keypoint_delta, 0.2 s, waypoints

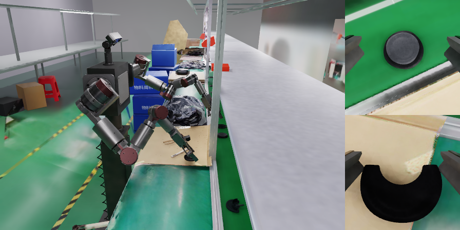R 125 698 1247, 62 78 9, 14 0 -99, 79. L 325 647 1652, 50 81 -31, -52 0 -86, 82. Camera 754, 0 34 94, 100 0 0

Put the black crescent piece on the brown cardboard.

R491503503499500496500500507 L500500500498500496502500504
